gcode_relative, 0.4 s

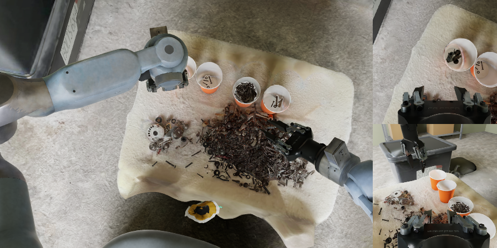R 482 -129 171, 39 75 -54, 89 -46 0, 30. L 535 146 122, 11 5 -99, 41 -91 0, 61. Camera 132 -10 1302, 26 7 -96, 25 -97 0

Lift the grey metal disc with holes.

T2 G91 G1 X-51.6 Y8.6 Z-23.1 A-2.8 B-0.3 C8.3 S60.6
